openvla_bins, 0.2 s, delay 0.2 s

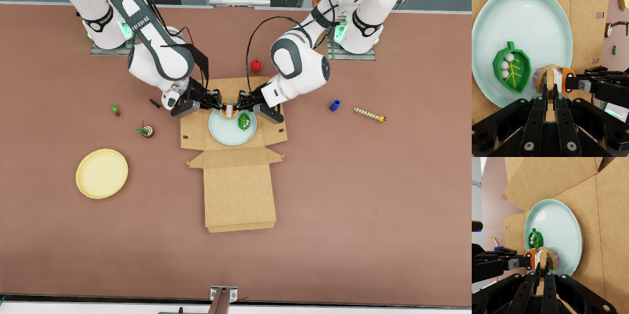R -52 -185 977, 70 29 65, -71 17 69, 10. L 6 -182 973, -71 19 68, -71 -27 -66, 10. Camera 927, 0 -32 -95

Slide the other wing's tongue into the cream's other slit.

128 128 129 128 128 128 60 128 129 127 128 128 128 61
